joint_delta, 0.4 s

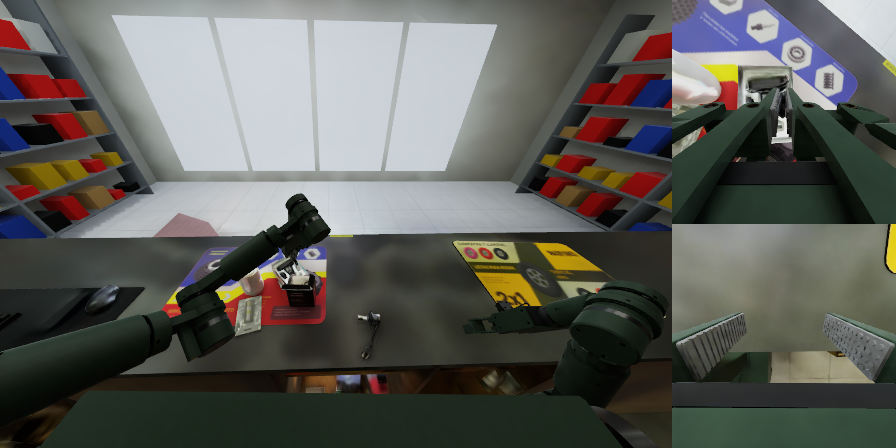R joints 126 -85 73 134 19 -147 -149, 376 -433 86, 32 2 -95, 2 -100 -1, 85. L joints -141 -114 139 -66 0 112 -90, 637 169 119, 37 21 -90, 63 -77 8, 7. Torso joints 345. Base. Camera 106 1 661, 81 0 -59, 1 -100 1

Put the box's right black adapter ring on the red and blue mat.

L500513501486494500511496 B500500500
